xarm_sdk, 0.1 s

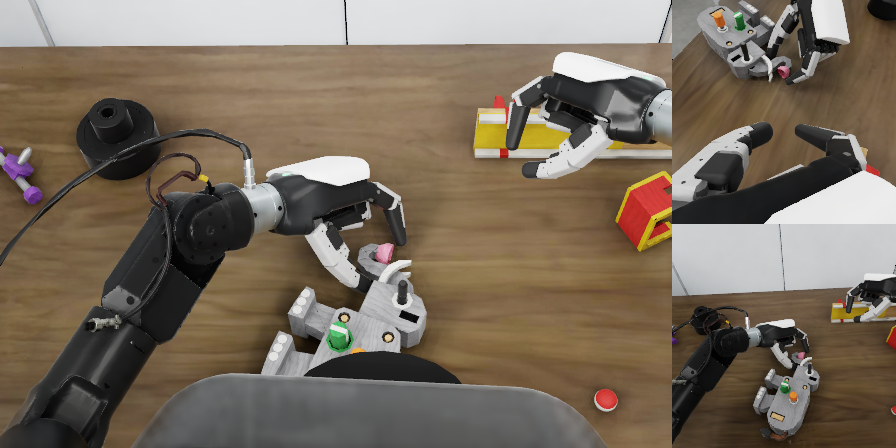R 527 -149 120, -26 69 -67, 93 37 2, 22, tips -5 121 181, -4 161 177, -14 122 115, -33 124 111, -52 127 109. L 467 -2 26, -45 -56 -70, 81 -58 -5, 55, tips 9 103 184, 8 177 179, 17 123 114, 36 124 110, 55 127 108. Camera -5 -6 864, 52 5 -85, 0 -100 -6
right.set_servo_cartesian([527.3, -148.6, 120.4, 178.1, -47.6, 113.2])
right.set_gripper_position(177)
right.move_thumb(-5.4, 121.4, 181.3)
right.move_index(-4.5, 161.5, 177.1)
right.move_middle(-14.1, 122.2, 114.7)
right.move_ring(-33.3, 124.1, 111.3)
right.move_little(-52.2, 127.4, 108.8)
left.set_servo_cartesian([467.0, -2.5, 26.0, -176.1, 45.7, 57.1])
left.set_gripper_position(443)
left.move_thumb(9.5, 103.0, 184.0)
left.move_index(7.8, 177.2, 178.7)
left.move_middle(17.2, 123.4, 114.3)
left.move_ring(35.6, 123.9, 110.3)
left.move_little(54.9, 127.1, 107.5)

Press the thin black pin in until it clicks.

right.set_servo_cartesian([527.3, -148.5, 120.4, 178.1, -47.7, 113.2])
right.set_gripper_position(232)
right.move_thumb(-5.4, 122.1, 181.0)
right.move_index(-4.5, 160.9, 176.9)
left.set_servo_cartesian([467.9, -1.3, 24.0, -175.1, 45.6, 57.8])
left.set_gripper_position(411)
left.move_middle(17.1, 123.4, 114.3)
